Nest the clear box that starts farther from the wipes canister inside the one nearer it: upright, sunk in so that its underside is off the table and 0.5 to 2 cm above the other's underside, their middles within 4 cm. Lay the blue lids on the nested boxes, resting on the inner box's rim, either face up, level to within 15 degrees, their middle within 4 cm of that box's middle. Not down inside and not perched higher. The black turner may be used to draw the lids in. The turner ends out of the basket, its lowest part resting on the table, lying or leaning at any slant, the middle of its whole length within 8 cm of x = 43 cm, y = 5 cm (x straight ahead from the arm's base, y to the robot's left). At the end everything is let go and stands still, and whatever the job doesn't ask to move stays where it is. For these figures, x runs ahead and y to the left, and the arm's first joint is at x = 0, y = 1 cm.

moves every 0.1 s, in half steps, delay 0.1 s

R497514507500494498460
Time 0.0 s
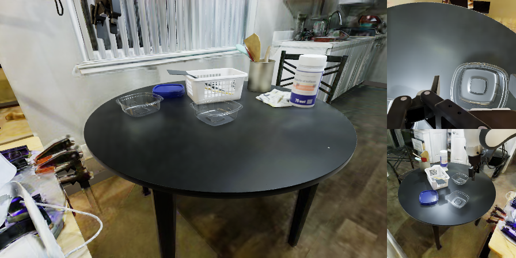C528 R430507421498597475424515564087e377408336

R492528513499488494460
R486552525498476488460
R481570532497468484462
R476588540499460480470
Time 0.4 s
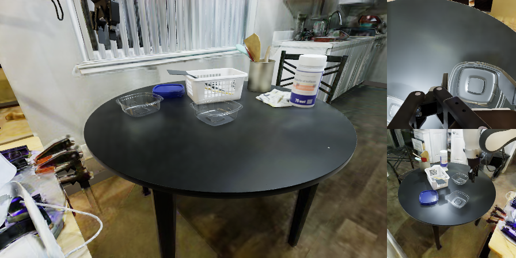C528 R429511423502597475421517559063e378409337

R475598545498456478479
R475602547500454476488
R473604547502454473500
R474604549504454475500
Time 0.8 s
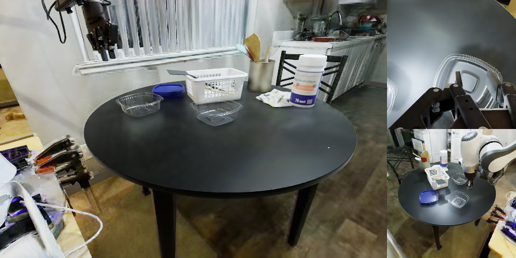C528 R424525430518596477412526540037e379409343

R472604551504456475500
R472604551506456477500
R470606554508456476500
R472600551509460480500
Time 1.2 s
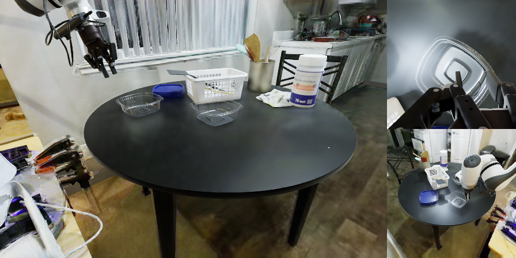C528 R420541437535592485409537519037e383411350

R473592547509464482500
R478572540508472487500
R484556535507478491500
R492532526505488495500
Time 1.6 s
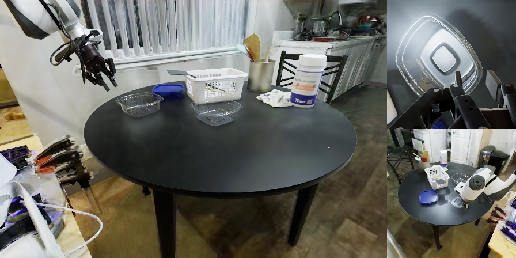C528 R417553442544589495411545504037e387414359

R499514520506494497500
R503500518
R505496515
R506496513
